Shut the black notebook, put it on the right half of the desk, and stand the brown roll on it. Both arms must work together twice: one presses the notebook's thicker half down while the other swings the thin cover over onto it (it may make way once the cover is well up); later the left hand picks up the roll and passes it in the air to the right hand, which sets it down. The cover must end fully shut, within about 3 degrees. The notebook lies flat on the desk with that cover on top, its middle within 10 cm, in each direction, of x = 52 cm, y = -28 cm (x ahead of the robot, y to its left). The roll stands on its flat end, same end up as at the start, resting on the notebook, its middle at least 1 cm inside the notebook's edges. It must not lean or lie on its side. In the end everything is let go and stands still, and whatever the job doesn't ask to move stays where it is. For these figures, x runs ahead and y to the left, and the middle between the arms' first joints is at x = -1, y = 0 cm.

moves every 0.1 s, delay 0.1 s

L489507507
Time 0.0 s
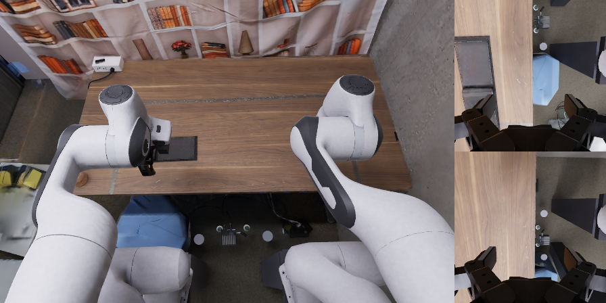C565 R563698338499600497500497400085e565612221 L436701335498600497500497400085e440611220

L479514513
L461525523
L446537530499500500500
L437545535498500500495
L435549538497500500495
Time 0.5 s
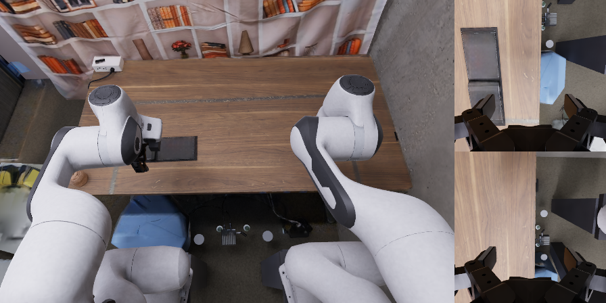C565 R563698338499600497500497400085e565612221 L427705341499600501502501400085e439609226

L435548540497500501493
L435546541497501501500
L435545542497501502500
L434545542497501502500
L435545542497501502500
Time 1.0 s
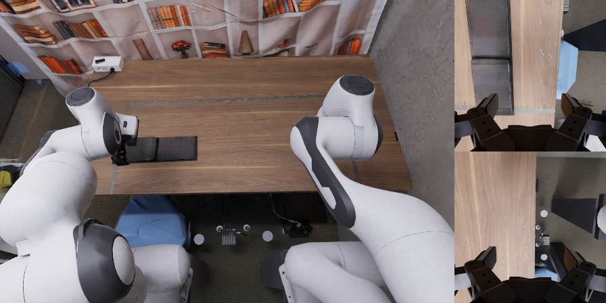C565 R563698338499600497500497400085e565612221 L405720353500600502504502400078e435604250

L435546542
L437546542498500500494
L438547543498500499494
L437547543499500498492
L437548543
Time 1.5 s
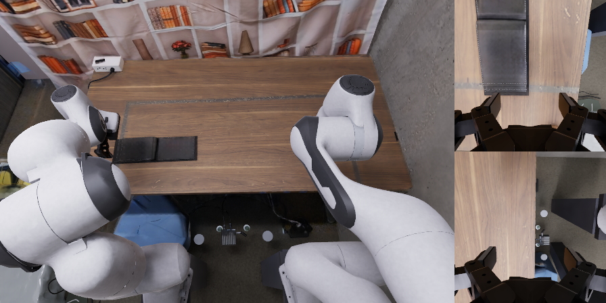C565 R563698338499600497500497400085e565612221 L382734365499600501504501400072e429608276

L441551541
L445554538
L462561529
L477566521
L490562514
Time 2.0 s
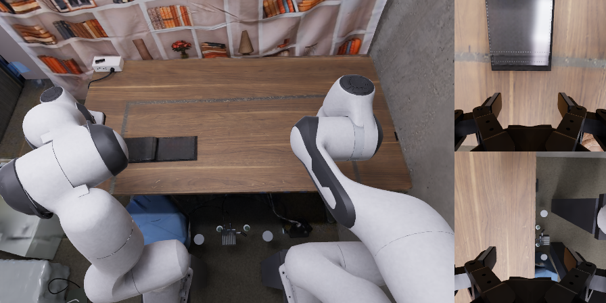C565 R563698338499600497500497400085e565612221 L362750375499600500505500400069e421619298

L497554509
L499539507
L499526506
L498515506
L498508506
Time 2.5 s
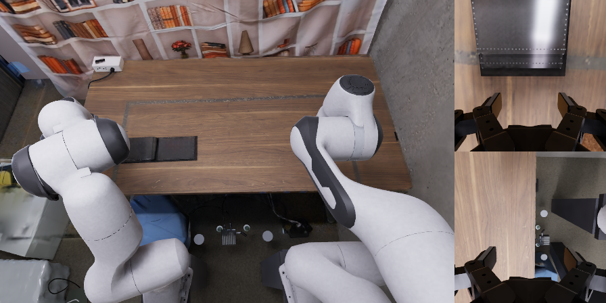C565 R563698338499600497500497400085e565612221 L361766377499600498504498400069e417628308

L498506505
L498506504
L499507503
L500507503
L499507503
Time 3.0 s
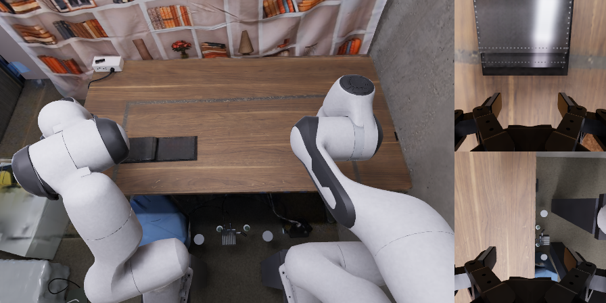C565 R563698338499600497500497400085e565612221 L361767378499600499504499400069e416629308

L499506503
L499504502
L500502501
L500499501
hold
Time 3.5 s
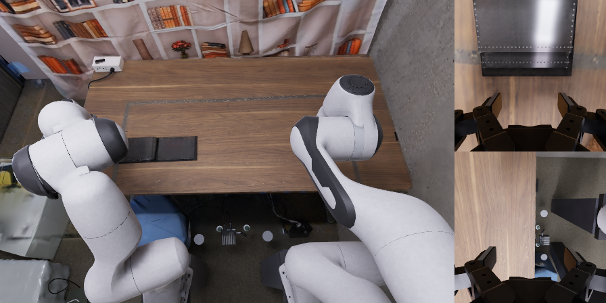C565 R563698338499600497500497400085e565612221 L360769378500600500504500400069e415630309

L500498500
L501498499
L501499498
L501499498
L501499498
L501499498
L501499498
L501499498
L501499498
L501499498
L501499498
L501499498
L501499498
L505503499
L509506500
L514509501
L518510503
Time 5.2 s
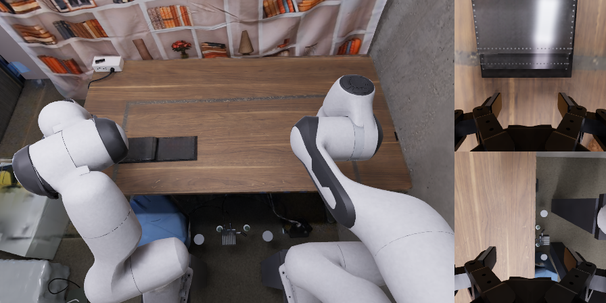C565 R563698338499600497500497400085e565612221 L361769378501600500503500400069e415630309

L520509504
L521506504
L521504503
L521502503
L522500502
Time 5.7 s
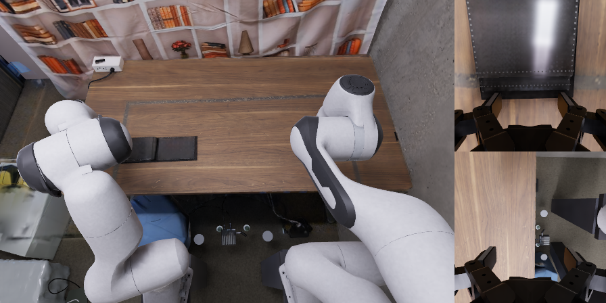C565 R563698338499600497500497400085e565612221 L367772379501600499502499400069e417630310

L524499501
L527500500
L529501499
L531501499
L532502498
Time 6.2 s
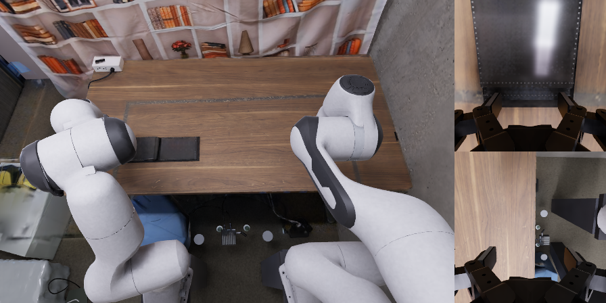C565 R563698338499600497500497400085e565612221 L374771380501600500502500400069e420628309

L532503498
L532504497
L532504497
L532504497
L532505497
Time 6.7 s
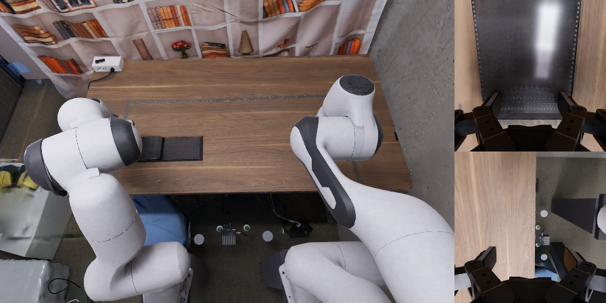C565 R563698338499600497500497400085e565612221 L382770380501600501502501400069e424627308

L531505497
L531505497
L500500500500500500500
L500500500
L496500500
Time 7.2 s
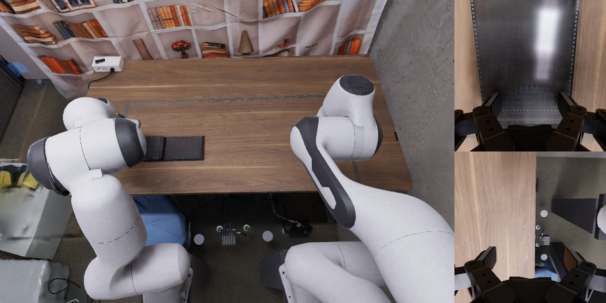C565 R563698338499600497500497400085e565612221 L388770381501600501502501400069e426626308

L496500500
L498500501
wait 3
R488508506500494500500 L499498501
R476515511501488501500 L499497501
R456528520501479501500 L500493501
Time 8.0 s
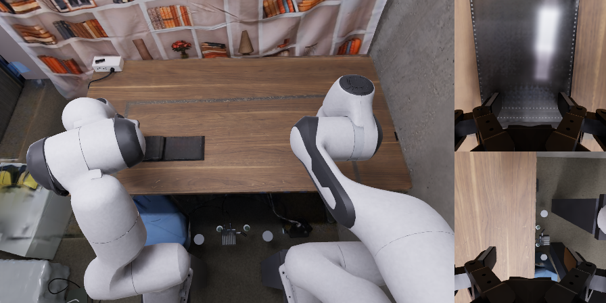C565 R562698339499600498502498400085e565612222 L388770380501600501502501400069e426625308

R441540526501472502500 L500490502500500499500
R431550530500468503500 L501488502500498496490
R428554531499466503500 L502487501499496493490
R429555532499466503500 L503488501499495490483
R430553532499466503500 L503490502500494489492
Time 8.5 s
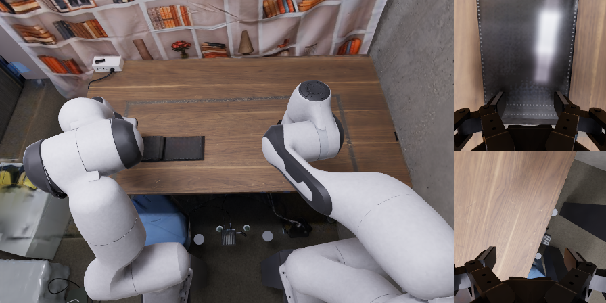C565 R544707346499600502533502406085e568608232 L387768380503600501504501400060e425625306

R429550534499467503495 L504492503500494489486
R429548536499467503495 L505493503500494489492
R428548537499467503494 L506494503499495489486
R427549537499466503500 L506494503499495489492
R427550537499466504500 L505493504499495490486
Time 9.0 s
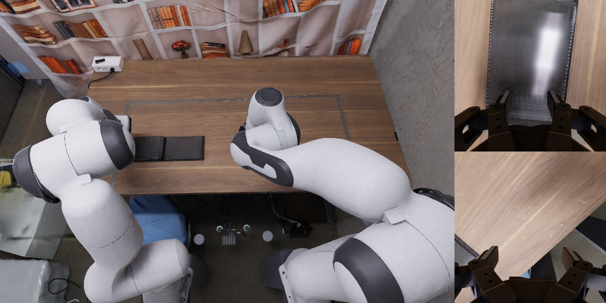C565 R519724355496600503569505428080e562604258 L388765380515599502512500401045e421624304

R427551537499466504500 L505493504500494490493
R427551537500467503500 L505494504500494489486
R427551537500467503500 L505494504500494489493
R426551537500467503500 L505494504499494489486
R427551538501466502500 L504494504499494489493
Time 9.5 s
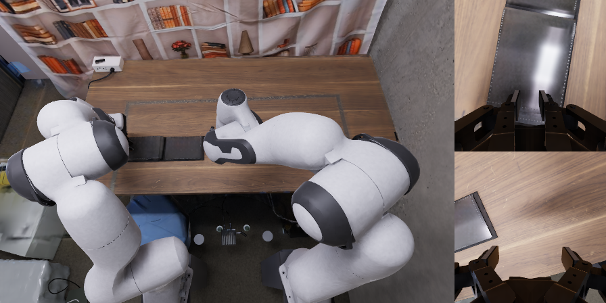C565 R491741367491600501594509468079e548611285 L389763380528596504520499402024e418624303

R429552539502466502500 L505495505500494489486
R430553539502466502500 L505496505500495489493
R445555532501474502500 L505497505500495489486
R460556525501482501500 L504497505499494489492
R477549517501489500500 L503499505499495490490
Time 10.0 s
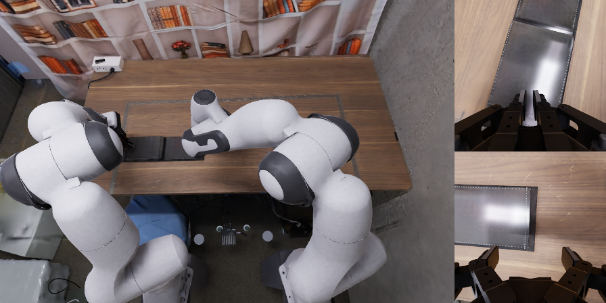C565 R467757376488599499599512506079e537625305 L390760381539592507526496404007e416624302

R488539511501494500500 L503501506499496492500
R494524507501496500500 L502503506499498495500
R496512506501497500500 L502505506500499496500
R497505505502497500500 L503505506500499497500
R498503505 L503506505
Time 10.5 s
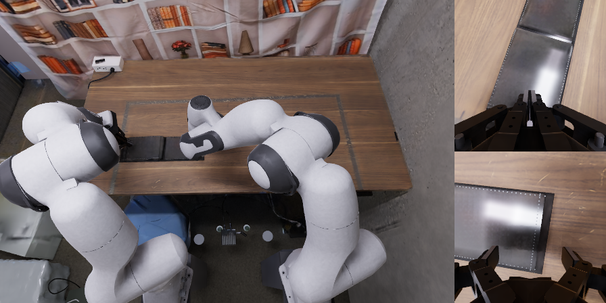C565 R463768378488599498599512511079e533634312 L391758381544589509530495405001e414624302

R498504504 L501505504
R499505503 L500504503
R499505502 L499502502
R499505502
R499504501
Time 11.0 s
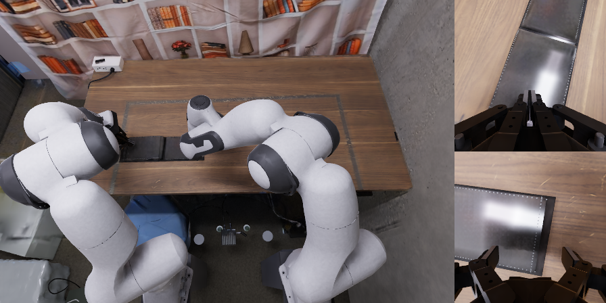C565 R463768379488599499598512513079e533634312 L391760382546588509530494405001e413626303

R499503501 L500498499
R499502501 L501498499
L501498499
L501498499
L501498498
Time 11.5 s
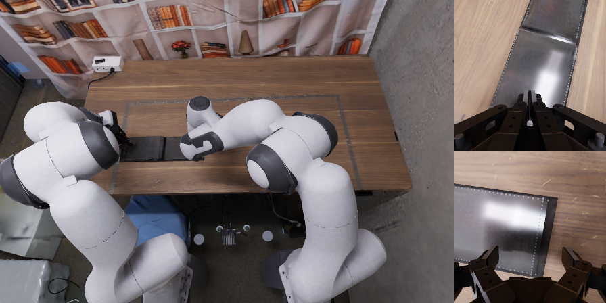C565 R463769379488599499598512514079e532635313 L391760382546588509530494405001e413626303

L500498498
L500498498
L500498498
L501498498
L501498498
L501498498
L501499498
L501500498
L501500498
L501500498
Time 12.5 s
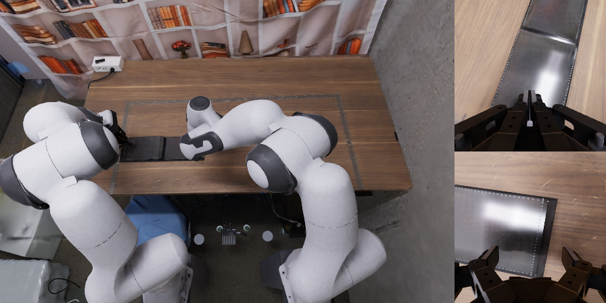C565 R463769380488599499598512514079e532635313 L391760382546588509530494405001e413626303

hold
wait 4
R499501501499501499500 L499503502
R498504502 L499505503499501500499
R496506503499502499500 L499507504
R496508503 L499510504
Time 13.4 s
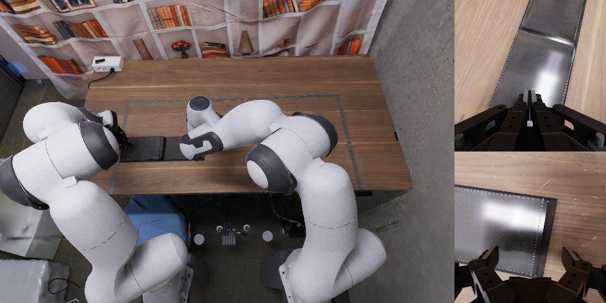C565 R463769380488599499598512514079e532635313 L391760382546588509530494405001e413625303

R496511503 L499513504
R497510503 L499514504
R498511503 L499516504
R498511504 L498517505
R498509504 L498516506
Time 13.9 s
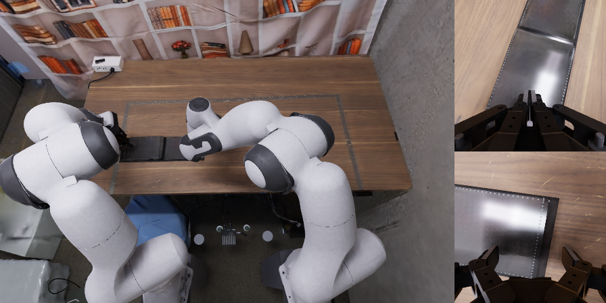C565 R462772380489599498598511514079e531637313 L392761381547588508530493405001e413626303

R497509504 L497517507
R496510504 L497517508
R496509504 L496516509
R496510504 L496517510
R500500500500500500500 L500500500500500500499
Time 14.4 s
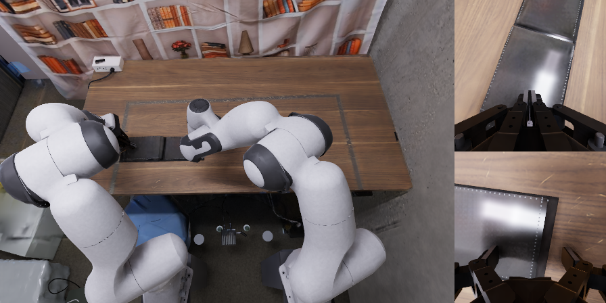C565 R463774379489599498598511513079e531638314 L392763380547588507529492405001e412627304

L500500500
hold
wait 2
L498504505
R500500500501502501500 L495508510501499501499
R498502500 L495510510
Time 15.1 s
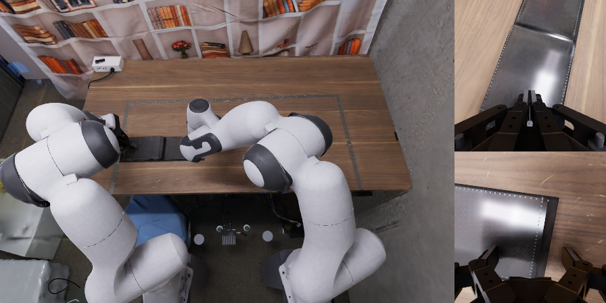C565 R463774379489599498598511514079e531638314 L392764380547588507529492405001e412627304

R496504500 L495512510
R493505500 L496514510
R489507500 L496516509
R487508500 L496517508
R485508500 L497517507
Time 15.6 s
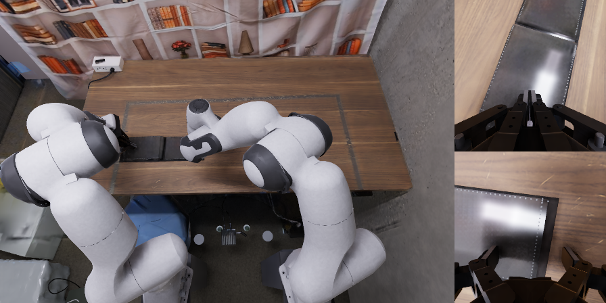C565 R462773380489599498599511513079e531638314 L392764381547588508530493405001e412627305

R484509500 L497516506
R483509500 L497516505
R483509501 L499519502
R483509501 L501522499
R485509501 L501523498
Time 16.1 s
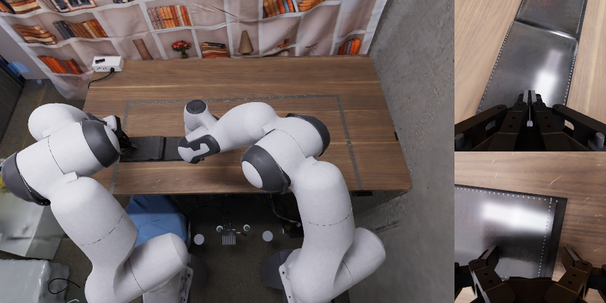C565 R460773379489599499599511513079e530639314 L393767380547588508530493405001e412628305

R486509501 L502526496
R487509501 L503529494
R487509501 L504531492
R486509501 L505534491
R485509501 L506536489
